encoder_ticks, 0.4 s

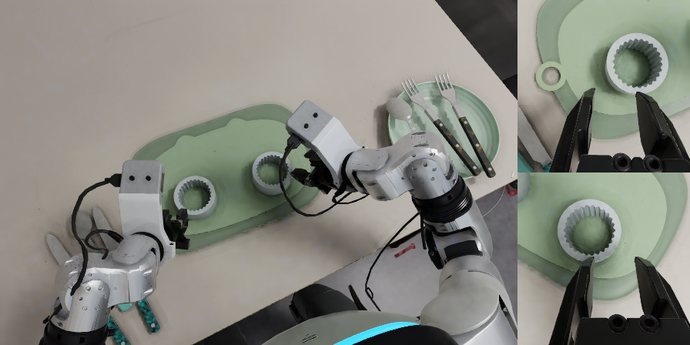R joints -26 -35 -1 -24 89 93 -38, 291 -120 69, 55 31 -78, 49 -87 0, 34. L joints -32 46 -16 -22 -106 76 54, 297 97 71, 55 -30 -78, -47 -89 1, 34. Camera 86 39 675, 34 -14 -93, -38 -92 0
1757,1646,2034,1779,3064,3101,1611,34,1684,2576,1871,1803,838,2909,2659,34

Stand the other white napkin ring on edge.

1729,1590,2103,1790,3124,3022,1583,33,1672,2604,1849,1801,845,2878,2643,33
